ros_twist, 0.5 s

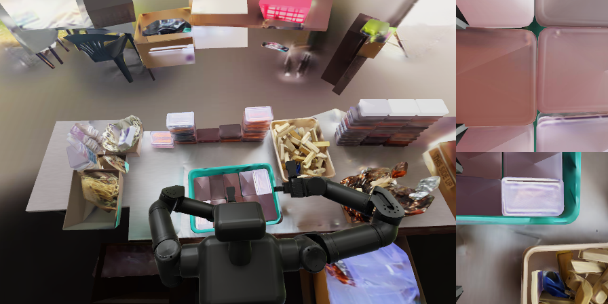R 339 -286 241, 28 1 -96, 6 -100 0, 107. L 281 -20 41, 21 -13 -97, 4 -99 15, 90. Camera -41 34 1436, 46 -2 -89, -5 -100 -1

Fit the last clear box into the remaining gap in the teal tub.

right_twist: {linear: {x: 0.000, y: 0.000, z: 0.000}, angular: {x: 0.00, y: 0.00, z: 0.00}}
right_gripper: {position: 0.107}
left_twist: {linear: {x: -0.001, y: 0.007, z: -0.006}, angular: {x: 0.12, y: 0.01, z: 0.03}}
left_gripper: {position: 0.074}
